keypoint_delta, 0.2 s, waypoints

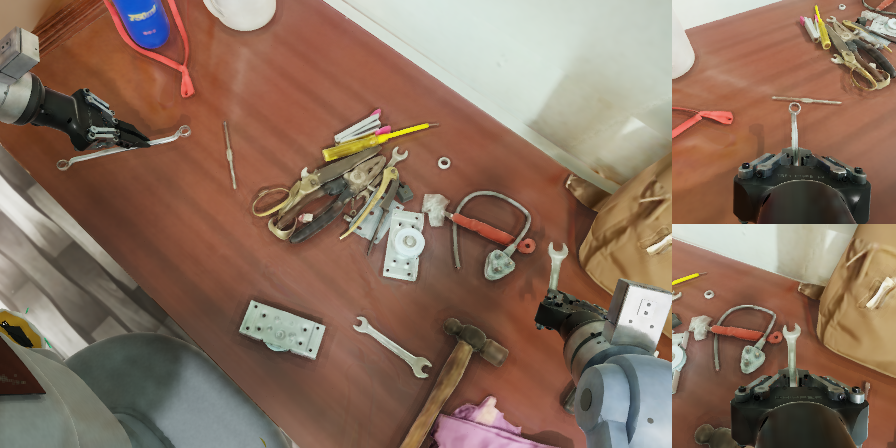R 302 684 187, 16 81 56, 96 0 -27, 10. L -301 692 434, 55 82 16, 28 1 -96, 9. Camera 751, 0 92 39, 100 0 0

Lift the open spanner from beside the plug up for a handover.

R498500501509499497490499503 L477503496486500545481501524
